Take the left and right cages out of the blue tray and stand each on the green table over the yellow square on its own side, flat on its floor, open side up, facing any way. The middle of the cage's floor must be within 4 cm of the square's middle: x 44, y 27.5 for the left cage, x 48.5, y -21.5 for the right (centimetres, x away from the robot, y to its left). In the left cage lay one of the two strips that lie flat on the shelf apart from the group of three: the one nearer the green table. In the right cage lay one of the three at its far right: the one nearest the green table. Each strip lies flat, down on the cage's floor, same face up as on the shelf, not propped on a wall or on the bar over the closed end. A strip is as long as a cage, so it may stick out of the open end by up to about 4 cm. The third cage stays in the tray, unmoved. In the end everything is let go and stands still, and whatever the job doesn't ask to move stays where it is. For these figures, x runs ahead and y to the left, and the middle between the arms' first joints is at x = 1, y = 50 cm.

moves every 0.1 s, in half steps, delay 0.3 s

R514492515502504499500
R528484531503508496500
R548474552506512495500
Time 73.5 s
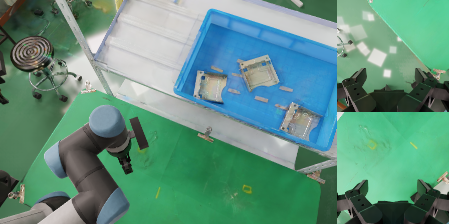C566 R459710299498600497539498408085 L346707355500600498540499408085

R556470564506514495500
R574462582508520494488
R583456595510522493488
R592454604511524490475
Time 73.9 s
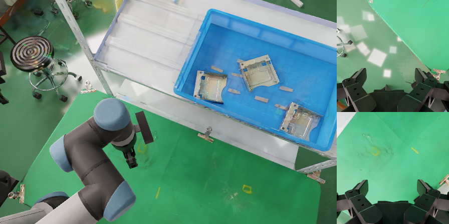C566 R465707305500600499534499406085 L346707355500600498540499408085

R593454606511524490486
R595456607509526491473
R595458607510526493485
R595464607510524493479
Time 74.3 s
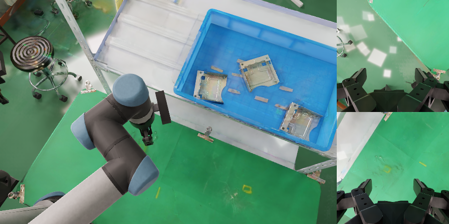C566 R481699321506600505521504402067 L346707355500600498540499408085

R596468609509524491492
R597476610509524491493
R598480612509526491500
R594488610509526491500
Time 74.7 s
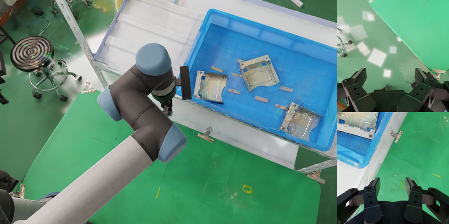C566 R498691341513599510506510401042 L346707355500600498540499408085

R593492608509524491500
R573500584507520492500
R556506564506514495500
R524506531503508496500
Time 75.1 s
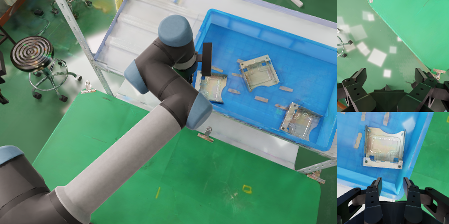C566 R516687361521597514491516402039 L346707355500600498540499408085

R510506515
R498504501
R498504501
R498506501
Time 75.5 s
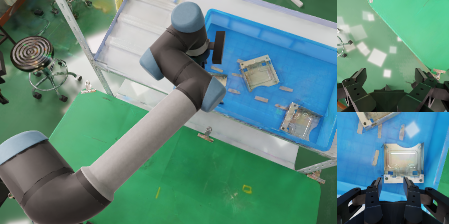C566 R525686371525596515483520403039 L346707355500600498540499408085

R497504499
R499504498
hold
hold
hold
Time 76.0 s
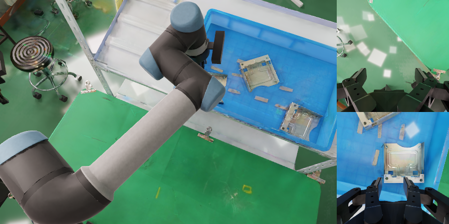C566 R525687371525596515483520403039 L346707355500600498540499408085

hold
R512510505
R522518514
R540532523
R549538527501498502500
R551552531
R545560529
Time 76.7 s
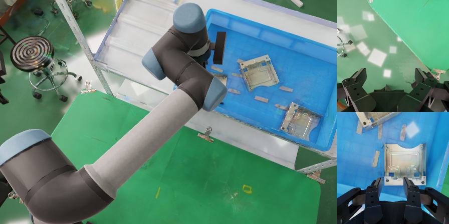C566 R527689372525596515483519403039 L346707355500600498540499408085

R529558523
R519552515
R509540509
R505534506
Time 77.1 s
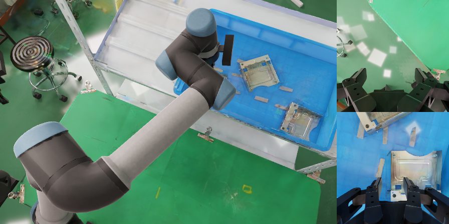C566 R535699377524596515484519403039 L346707355500600498540499408085

R503522505
R502518504
R501510502
R501508502
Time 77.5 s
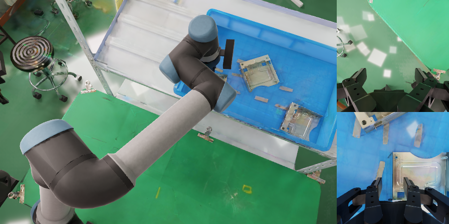C566 R536705379524596515484520403039 L346707355500600498540499408085

R501504502500500500461
R501502502500500500461
R501500502500500500462
R501502502500500500477
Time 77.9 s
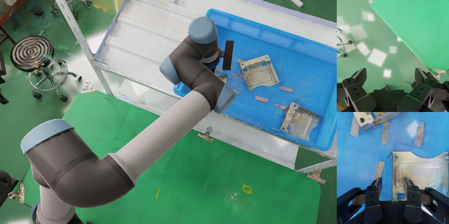C566 R537707379524596515484519403039 L346707355500600498540499408085

R500500500500500500492
hold
hold
hold
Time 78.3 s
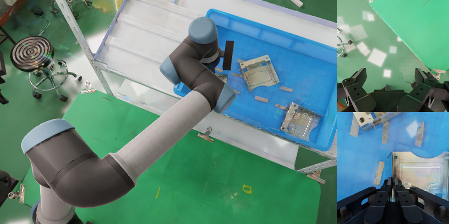C566 R537707379524596515484519403003 L346707355500600498540499408085

R500480500
R500458500
R499426498
R498410496
R496404491
R494408487
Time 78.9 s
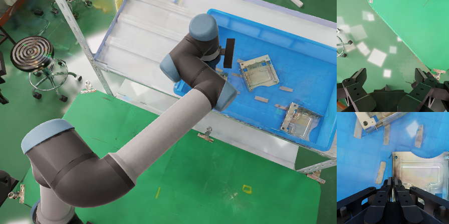C566 R537703379524596515484519403003 L346707355500600498540499408085

R495440489
R499466494
R501488497
R501488497
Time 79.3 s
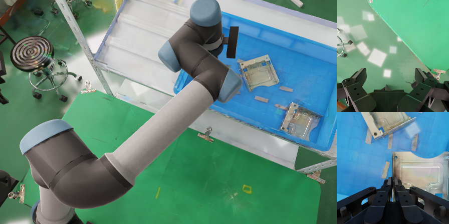C566 R536689378524596515484519403003 L346707355500600498540499408085

R502492499
R502494499
hold
hold
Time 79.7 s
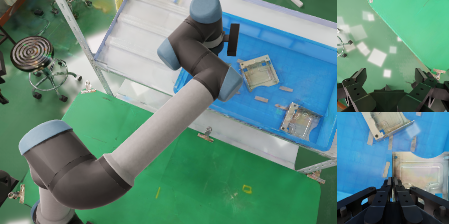C566 R536687378524596515484519403003 L346707355500600498540499408085

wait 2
R484494486496500502497
R468488471494500501497
R445484447489500501497
R431488433488500499497
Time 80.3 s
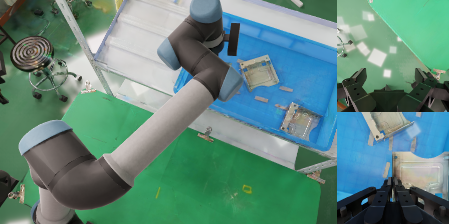C566 R536686377524596515484519403003 L346707355500600498540499408085

R409498416487500500497
R397508408488500499497
R388526404488500499497
R388538404491498500497
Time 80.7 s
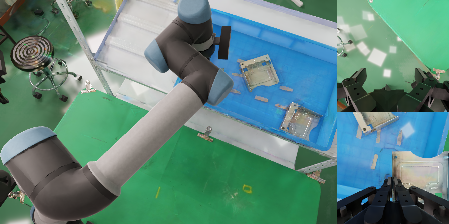C566 R526683368524597509484514402003 L346707355500600498540499408085

R390562414491498500497
R392576422492496502497
R401604444492496502497
R409616460495494503497
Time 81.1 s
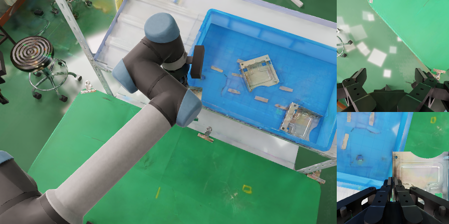C566 R507687351524597503484507401003 L346707355500600498540499408085

R420632479496492502497
R426636485497492504497
R432642493496490504497
R434642497496492506497
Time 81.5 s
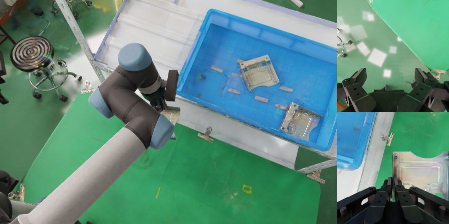C566 R490705341523597500487503401003 L346707355500600498540499408085

R440646501496492506497
R441650502498492505497
R447652502497492504497
R450654502497492504497
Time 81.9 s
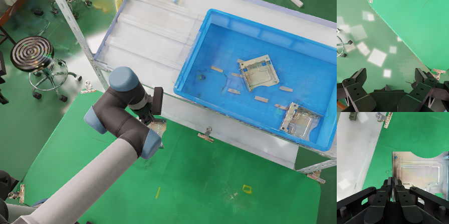C566 R478729340520598500493501400003 L346707355500600498540499408085

R460648500497494504497
R467642501497496504497
R479616497
R487592497
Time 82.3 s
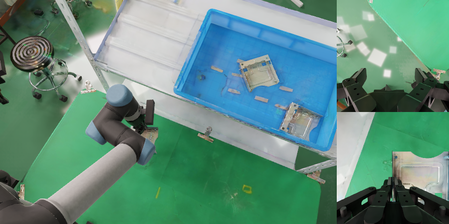C566 R469755340518598500497501400003 L346707355500600498540499408085

R494560496
R494546496
R494532496
R493526495
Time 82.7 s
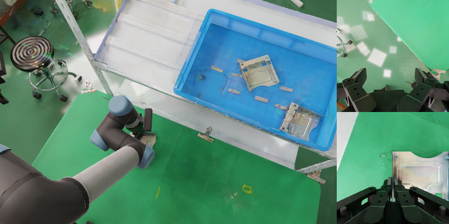C566 R467774341518598500498500400003 L346707355500600498540499408085

R494518496
R494512496
R494508496498500501529
R496506496498500501529
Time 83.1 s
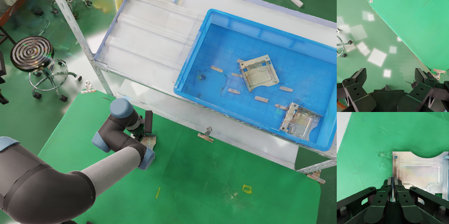C566 R467778341518598500498500400003 L346707355500600498540499408085

R496506496498500501529
R496504497500500500517
R497504499500500500505
hold
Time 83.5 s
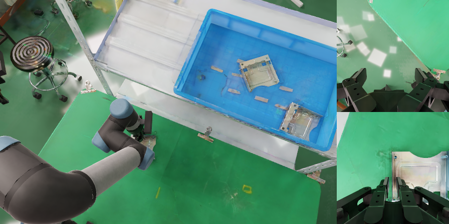C566 R466779341517598500498500400021 L346707355500600498540499408085

hold
hold
hold
R500480500
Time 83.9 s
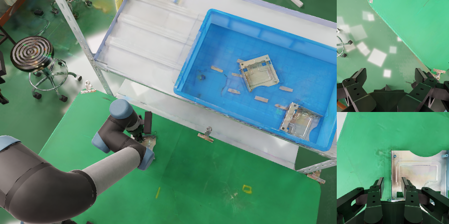C566 R466779340517598500498500400032 L346707355500600498540499408085

R500460500
R507434501501500497500
R514422506504498494500
R547430519509498478508
R576446532513498462508
